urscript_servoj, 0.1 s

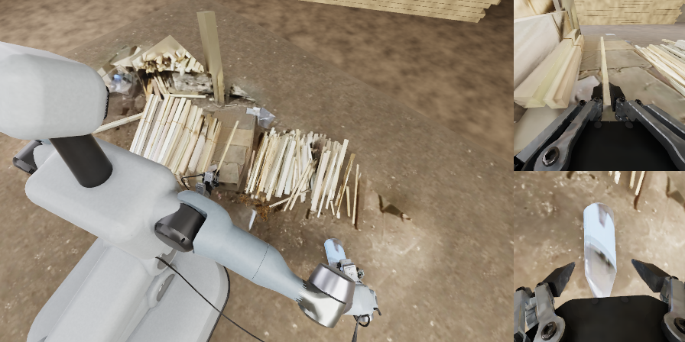R joints -67 11 -34 52 59 26 -23, 222 -699 107, 47 7 -88, 50 -84 21, 101. L joints 59 -81 31 -62 -27 -24 -57, 450 51 95, 93 15 -34, 16 -99 0, 12. Camera -112 -439 1290, 46 21 -86, 41 -91 0
servoj([-1.1776, 0.1992, -0.5892, 0.9033, 1.0243, 0.4485, -0.3985]) # right
rq_move(2) # right
servoj([1.0361, -1.4176, 0.5357, -1.0871, -0.4785, -0.4166, -0.9910]) # left
rq_move(226) # left

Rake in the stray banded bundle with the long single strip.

rq_move(1) # right
servoj([1.0369, -1.4146, 0.5360, -1.0947, -0.4768, -0.4175, -0.9924]) # left
rq_move(255) # left
